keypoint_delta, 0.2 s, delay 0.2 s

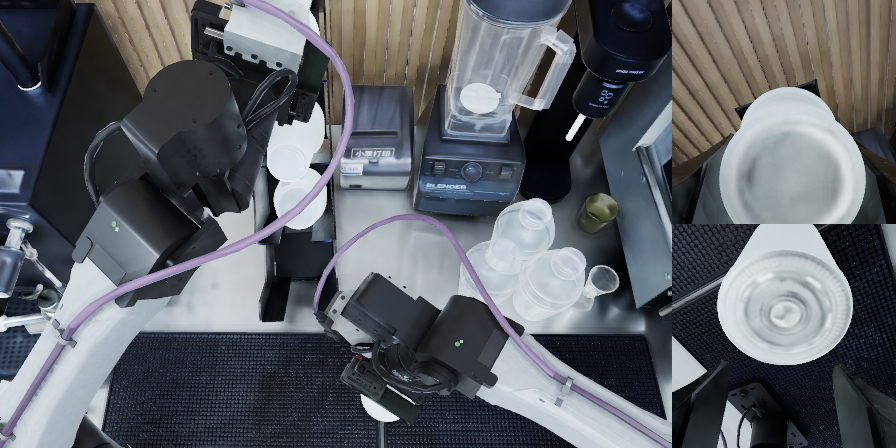R 80 763 152, -23 96 13, 50 1 87, 65. L -70 408 409, 21 -5 98, 95 25 -19, 62. Camera 948, -1 89 45, 100 2 0

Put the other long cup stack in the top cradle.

R499514502486498483508498521 L499516512465484506543506491
